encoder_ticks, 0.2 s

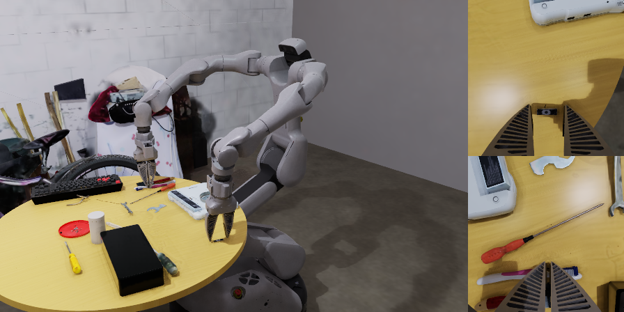R joints 8 -15 -124 -49 44 -32 61, 372 -156 29, 1 5 -100, 99 -16 0, 5. L joints -7 48 124 -50 -28 -14 -67, 312 380 23, -2 -17 -98, -99 14 0, 55. Base. Camera 959 1580 816, -48 -81 -34, -86 51 0
2139,1872,642,1492,2550,1684,2739,5,1970,2590,3463,1479,1726,1887,1286,55,0,0,2048

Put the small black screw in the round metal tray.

2145,1870,642,1486,2551,1680,2740,1,1970,2590,3463,1479,1726,1887,1286,54,0,0,2048
